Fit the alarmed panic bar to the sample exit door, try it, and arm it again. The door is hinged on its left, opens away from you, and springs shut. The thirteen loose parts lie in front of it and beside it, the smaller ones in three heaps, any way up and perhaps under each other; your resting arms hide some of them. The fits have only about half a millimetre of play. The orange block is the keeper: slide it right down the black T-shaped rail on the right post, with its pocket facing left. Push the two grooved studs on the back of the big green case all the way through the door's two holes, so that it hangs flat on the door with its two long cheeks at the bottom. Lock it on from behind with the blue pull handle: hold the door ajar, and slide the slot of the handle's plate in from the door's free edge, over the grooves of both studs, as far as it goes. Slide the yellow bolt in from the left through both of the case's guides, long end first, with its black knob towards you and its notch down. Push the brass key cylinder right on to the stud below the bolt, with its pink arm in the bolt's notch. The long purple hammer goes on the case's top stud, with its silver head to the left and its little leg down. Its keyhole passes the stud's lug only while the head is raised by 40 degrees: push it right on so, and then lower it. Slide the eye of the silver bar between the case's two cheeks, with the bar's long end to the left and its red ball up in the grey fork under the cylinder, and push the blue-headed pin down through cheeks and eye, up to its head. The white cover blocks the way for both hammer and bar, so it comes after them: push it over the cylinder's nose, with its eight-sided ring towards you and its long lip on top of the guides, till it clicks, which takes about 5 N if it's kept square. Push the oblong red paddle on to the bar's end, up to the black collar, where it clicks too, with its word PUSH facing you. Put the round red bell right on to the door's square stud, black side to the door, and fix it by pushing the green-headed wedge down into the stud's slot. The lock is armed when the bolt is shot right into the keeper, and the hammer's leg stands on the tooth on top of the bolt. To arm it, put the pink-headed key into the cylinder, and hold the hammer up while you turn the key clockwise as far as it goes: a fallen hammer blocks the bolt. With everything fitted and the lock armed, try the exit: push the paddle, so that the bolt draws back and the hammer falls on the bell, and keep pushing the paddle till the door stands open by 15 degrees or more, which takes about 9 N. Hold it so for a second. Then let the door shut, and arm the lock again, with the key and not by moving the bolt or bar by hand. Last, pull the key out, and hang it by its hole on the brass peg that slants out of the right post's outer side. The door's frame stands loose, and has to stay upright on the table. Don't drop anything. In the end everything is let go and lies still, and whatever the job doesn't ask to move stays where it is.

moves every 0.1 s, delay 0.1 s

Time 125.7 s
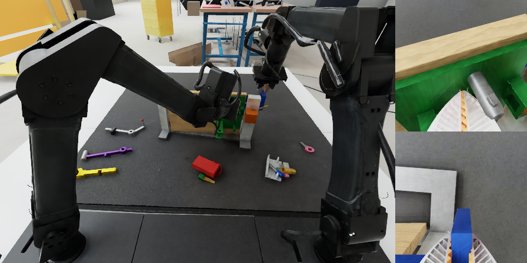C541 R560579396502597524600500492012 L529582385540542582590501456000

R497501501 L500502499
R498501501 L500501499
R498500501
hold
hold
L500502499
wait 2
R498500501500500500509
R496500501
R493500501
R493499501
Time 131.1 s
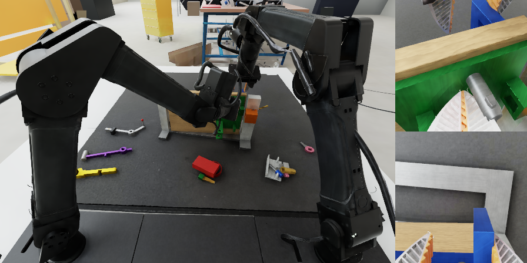C541 R539578398498597525600504493039 L529581385540542582590501456000

R513504499498501497500
R513504499498500497500
R512504499498500497500
R512504499498501497500
R512504499499501497500
R511504499499500497500
R509504498498500497500
R508504498498501497500
R507504497498501498500
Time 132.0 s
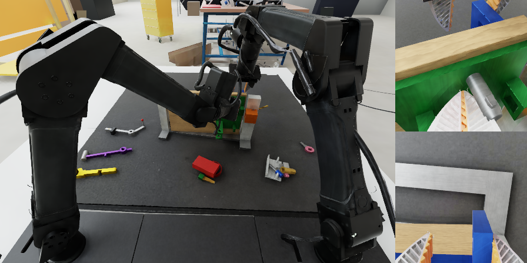C541 R539578398498597525600504493040 L530582385540542582590501455000

R506504497
R505504496
R504504496
R502504496
R502503496
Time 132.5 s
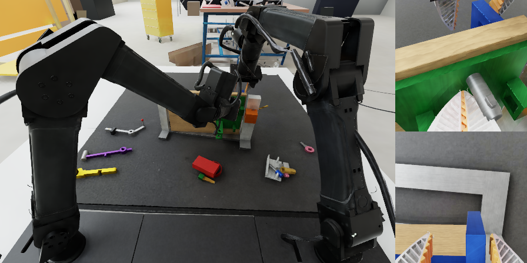C541 R540579398498597525600503493040 L530582385540542582590501455000

R502501497
R501501498
hold
hold
R501496495498500499500 L500500500
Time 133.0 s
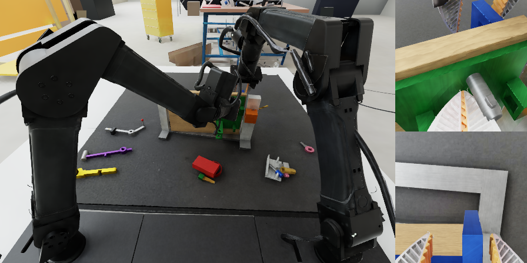C541 R540580398500597524600502492040 L530582385540542582590501455000

R501494490497500499500 L500499500
R502486487496500499500 L501499500500501500500
R501477486497500499500 L501498499501502499500
R500469490 L500498495501505499500
R499469493500500500500 L500498491501507499500
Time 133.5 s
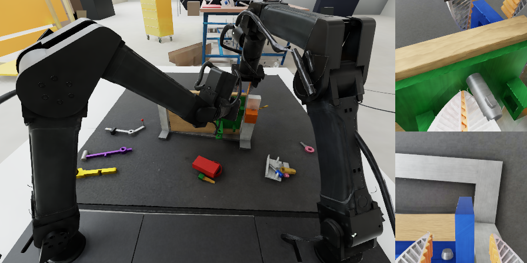C541 R541576395501598522600501492040 L529582384540542581589501455000

R499479497501500501500 L498497488501509499500
R497488499501500501500 L498493488502509498500
R497495499 L498491486502508497500
R497495501 L496491485501507497500
R497497501 L491487481501504498500
